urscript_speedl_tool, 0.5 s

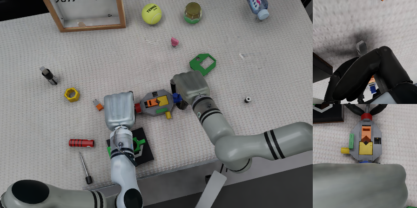R 66 756 276, -47 87 -14, -29 0 96, 28, tips -16 97 110, -32 121 134, -29 87 77, -41 86 60, -60 81 54. L -68 756 242, 44 85 27, -11 -25 96, 14, tips 15 97 106, 40 109 135, 36 84 80, 49 85 63, 64 81 53. Camera 770, 0 95 32, 100 0 0

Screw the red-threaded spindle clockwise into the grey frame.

speedl(in_tool([0.000, 0.000, 0.000, 0.00, 0.00, 0.00]), a=5) # right
rq_move(255) # right
set_thumb([0.000, 0.000, 0.000]) # right
set_index([0.000, 0.000, 0.000]) # right
set_middle([0.000, 0.000, 0.000]) # right
set_ring([0.000, 0.000, 0.000]) # right
set_little([0.000, 0.000, 0.000]) # right
speedl(in_tool([0.000, 0.001, -0.001, -0.01, 0.00, 0.00]), a=5) # left
rq_move(209) # left
set_thumb([0.000, 0.000, 0.000]) # left
set_index([0.000, 0.000, 0.000]) # left
set_middle([0.000, 0.000, 0.000]) # left
set_ring([0.000, 0.000, 0.000]) # left
set_little([0.000, 0.000, 0.000]) # left
